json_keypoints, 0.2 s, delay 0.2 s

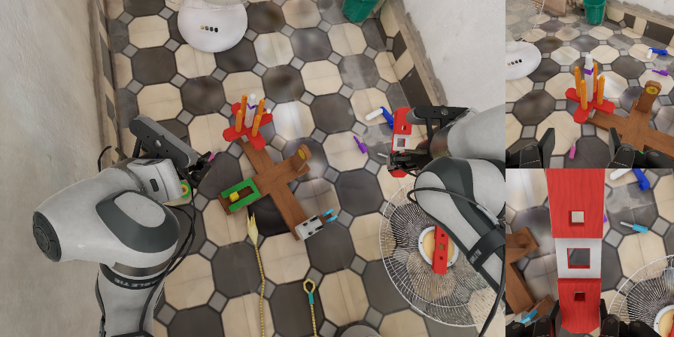R 445 -339 300, 13 -2 -99, -22 -98 -1, 41. L 564 133 349, 50 -56 -66, -75 -67 0, 60. Camera 308 115 1003, 27 -14 -95, -21 -97 8
{"right": {"points": [429.4, -337.6, 419.5, 451.3, -309.9, 300.8, 437.9, -369.0, 300.1]}, "left": {"points": [503.8, 200.8, 428.7, 533.9, 106.9, 349.5, 593.5, 160.1, 349.3]}}

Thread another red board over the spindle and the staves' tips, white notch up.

{"right": {"points": [477.6, -292.0, 435.5, 490.1, -288.0, 315.7, 492.6, -308.6, 317.1]}, "left": {"points": [503.8, 200.7, 428.8, 533.8, 106.8, 349.5, 593.5, 160.1, 349.4]}}
